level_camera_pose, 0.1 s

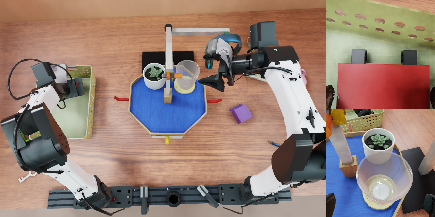R 121 656 348, -83 53 16, 24 7 97, 89. L -391 871 376, -9 88 46, 98 0 20, 93. Camera 895, -1 95 32, 100 1 0
R530664337417553516524507597089 L402718344491588546598500520093

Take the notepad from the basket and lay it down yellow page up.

R530664337417553516524508597090 L403719344491589545598500520094
